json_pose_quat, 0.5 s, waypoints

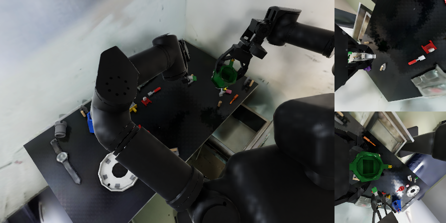R 492 -56 163, -21 46 -87, 34 86 37, 84. L 532 108 149, 20 -39 -90, 96 -12 26, 14. Camera -29 326 767, 54 -12 -83, -21 -98 1
{"right": {"position": [0.492, -0.056, 0.163], "rotation": [0.142, -0.146, -0.955, -0.217], "gripper": 0.084}, "left": {"position": [0.532, 0.108, 0.149], "rotation": [0.217, 0.747, 0.627, -0.049], "gripper": 0.014}}

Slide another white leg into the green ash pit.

{"right": {"position": [0.496, -0.054, 0.161], "rotation": [0.130, -0.091, -0.962, -0.222], "gripper": 0.042}, "left": {"position": [0.543, 0.070, 0.178], "rotation": [0.252, 0.824, 0.507, -0.029], "gripper": 0.000}}
